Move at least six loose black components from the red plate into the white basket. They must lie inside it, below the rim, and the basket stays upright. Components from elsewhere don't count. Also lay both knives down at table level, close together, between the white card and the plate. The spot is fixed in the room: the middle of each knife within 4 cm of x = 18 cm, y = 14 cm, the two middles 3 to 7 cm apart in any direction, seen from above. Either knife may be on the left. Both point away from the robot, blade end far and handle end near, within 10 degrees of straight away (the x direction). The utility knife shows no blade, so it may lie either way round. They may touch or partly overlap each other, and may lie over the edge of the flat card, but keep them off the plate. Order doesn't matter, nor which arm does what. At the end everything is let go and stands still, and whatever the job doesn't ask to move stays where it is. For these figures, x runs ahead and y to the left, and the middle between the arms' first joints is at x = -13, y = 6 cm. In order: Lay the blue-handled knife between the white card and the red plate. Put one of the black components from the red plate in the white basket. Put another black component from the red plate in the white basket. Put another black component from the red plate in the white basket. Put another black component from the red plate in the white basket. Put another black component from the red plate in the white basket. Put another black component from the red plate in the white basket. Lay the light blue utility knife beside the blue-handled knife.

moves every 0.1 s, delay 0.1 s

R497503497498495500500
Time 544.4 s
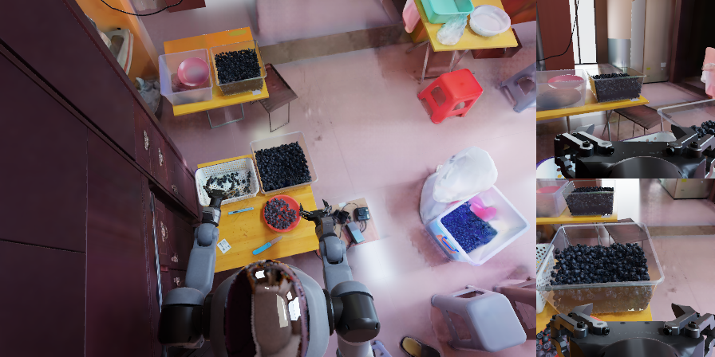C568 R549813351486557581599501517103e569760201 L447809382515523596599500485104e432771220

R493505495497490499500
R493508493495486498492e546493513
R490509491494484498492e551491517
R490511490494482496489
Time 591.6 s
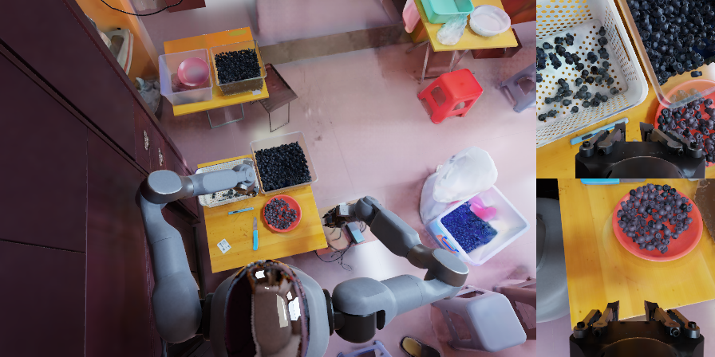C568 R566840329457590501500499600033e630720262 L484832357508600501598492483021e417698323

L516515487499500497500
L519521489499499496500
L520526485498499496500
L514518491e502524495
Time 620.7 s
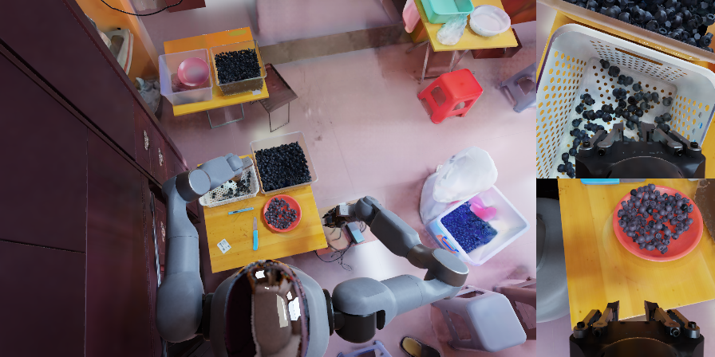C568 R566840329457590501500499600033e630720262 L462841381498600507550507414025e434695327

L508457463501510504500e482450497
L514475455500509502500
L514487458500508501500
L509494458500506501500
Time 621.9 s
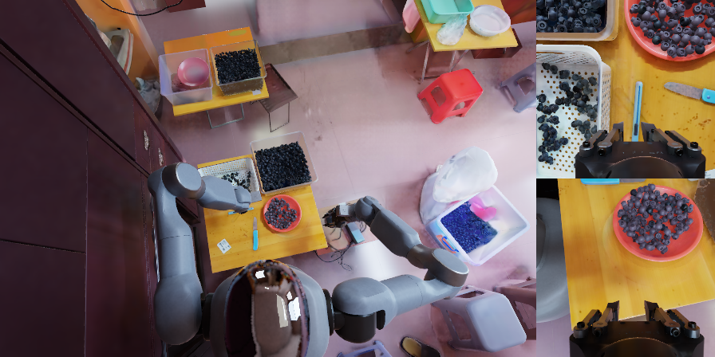C568 R566840329457590501500499600033e630720262 L467843349493598518524519405025e432687327

L499517499502502500500
L499516503502502500500e494519498
L497517500501502500500e493520498
L499514501501501500500
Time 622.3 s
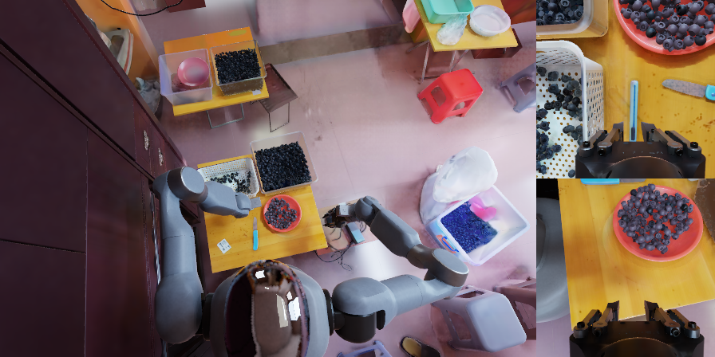C568 R566840329457590501500499600033e630720262 L466849348493598520521521404025e432693327

L500510502
L500508501502501500500
L499507502
L499508500
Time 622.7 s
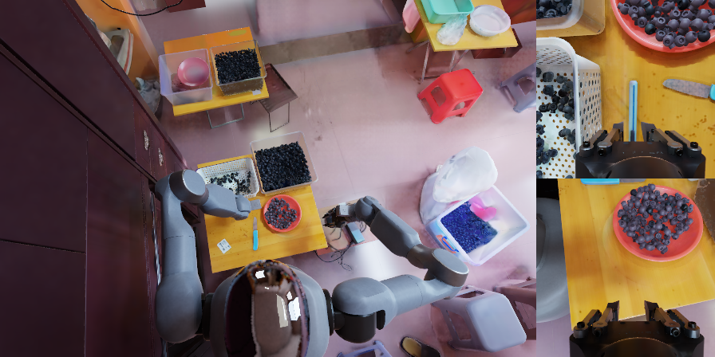C568 R566840329457590501500499600033e630720262 L466853349493597522520523405025e431698327

L499508501501501500500e495510498
L500507501e494510497
L500504500
L501500502
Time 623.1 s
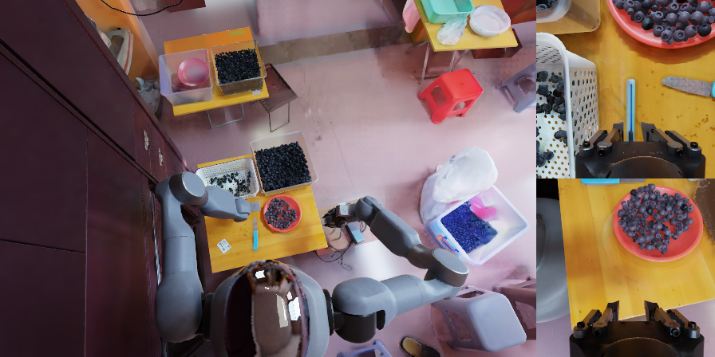C568 R566840329457590501500499600033e630720262 L466855349493597522519523405025e431700326

L500499502
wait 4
L501505502
L501511503
L501510501
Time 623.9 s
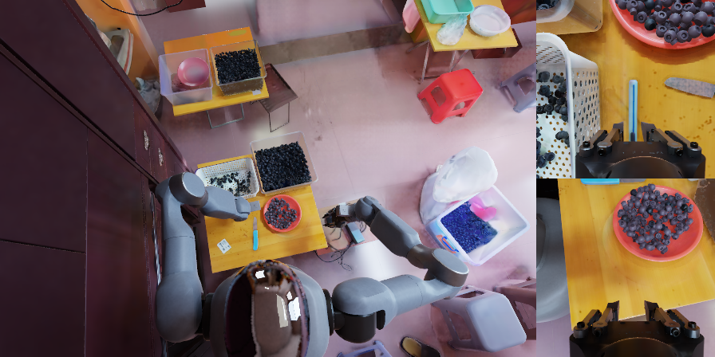C568 R566840329457590501500499600033e630720262 L466857350493597523519524405025e431701326

L500509501
L499509502
L499510500e497511497
L499508500e496511497
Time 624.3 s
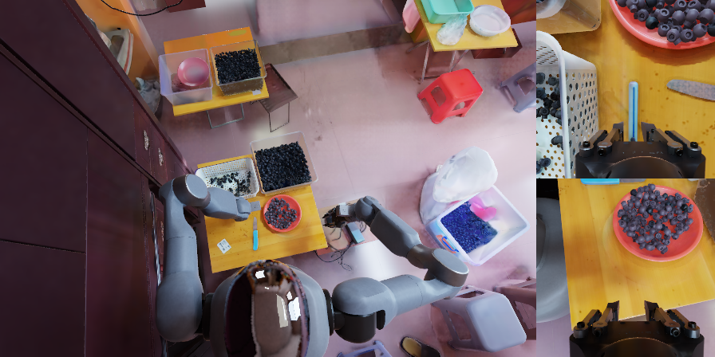C568 R566840329457590501500499600033e630720262 L466861350493597523519524405025e432705325

L499508500
L500508501
L500507501
L501504500500499500475
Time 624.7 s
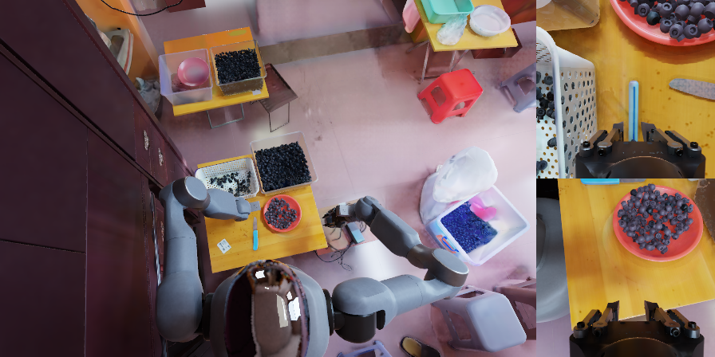C568 R566840329457590501500499600033e630720262 L466863351493597523519524405025e431708325

L500502499500499500475
L501501499500500500485
hold
hold
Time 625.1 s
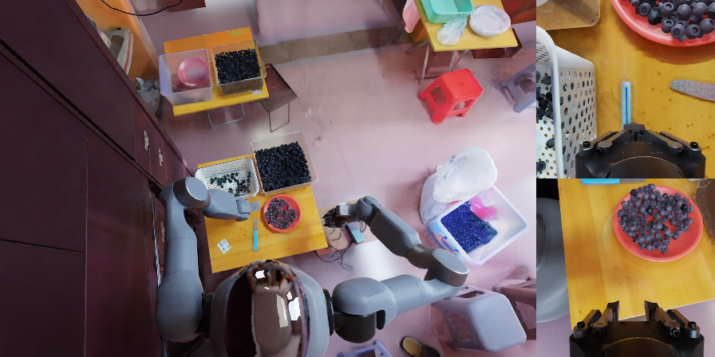C568 R566840329457590501500499600033e630720262 L465863351493597523520524405000e431708325

hold
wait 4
L500495499
L500490498
L500489500501499500514
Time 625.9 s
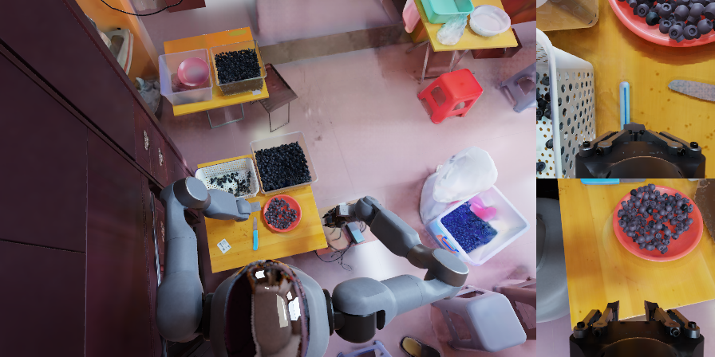C568 R566840329457590501500499600033e630720262 L466862350493597523519524405000e431707325

L500490504501498500509
L500494504501498500520
L499497507502498500514
L499499503501499500510
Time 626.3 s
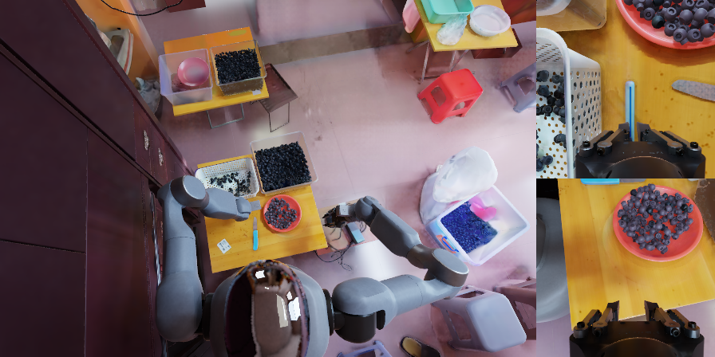C568 R566840329457590501500499600033e630720262 L465860352492597525521526406019e430706325

hold
hold
hold
L500503501
L500507502
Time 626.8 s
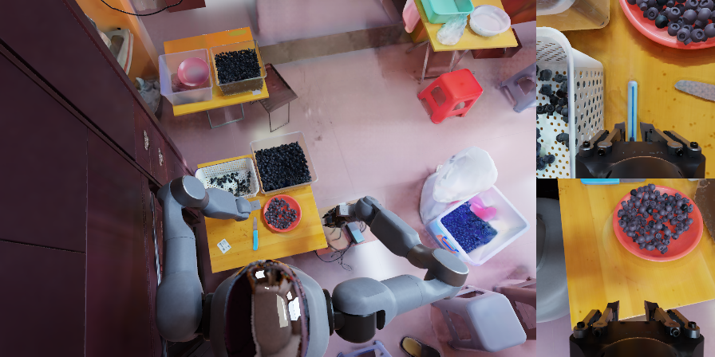C568 R566840329457590501500499600033e630720262 L465860353492597525522526406021e430707325

L501508502
L500505501
L500505501
L499507502
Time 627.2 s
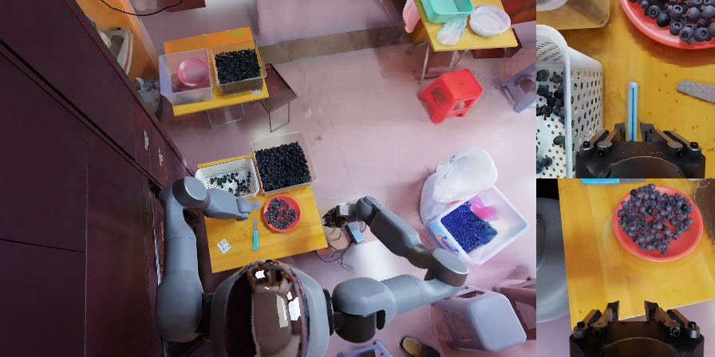C568 R566840329457590501500499600033e630720262 L465862353492597525522526406021e431708325

L500506501
L499504501
L500502501
L500502500500500500479
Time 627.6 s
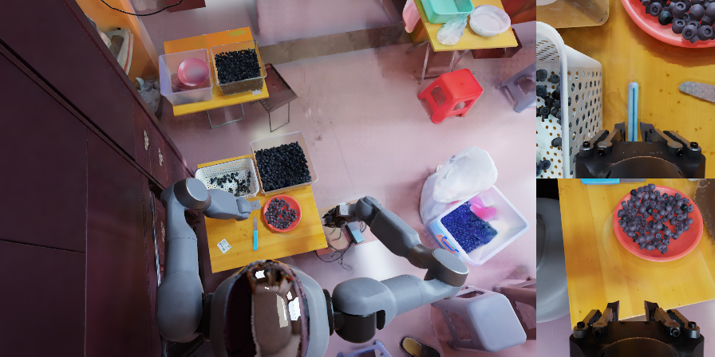C568 R566840329457590501500499600033e630720262 L465864354492597525522526406021e431709324

L500501500500500500479
L500501499500500500487
L500501499500500500487
L500501499500500500487
L500500499
L500500499
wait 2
L502490493500497500490
L503479487500494500490
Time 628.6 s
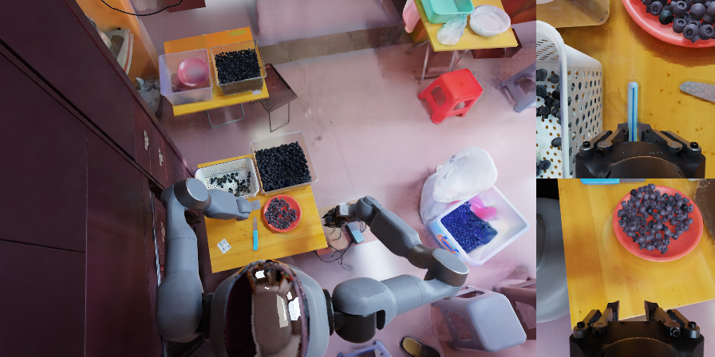C568 R566840329457590501500499600033e630720262 L465863352491596525524526407014e430709324

L506479485500488500490
L507486485500483500490
L508495482499481499490
L506498483500481499490
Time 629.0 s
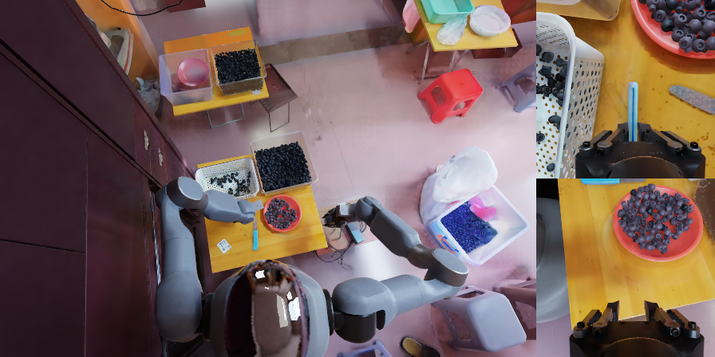C568 R566840329457590501500499600033e630720262 L466858345485596522547526416014e427709323

L504499485500481500490
L505500485500481500490e502508498
L506500486500480499490e503508498
L506499487500481500490
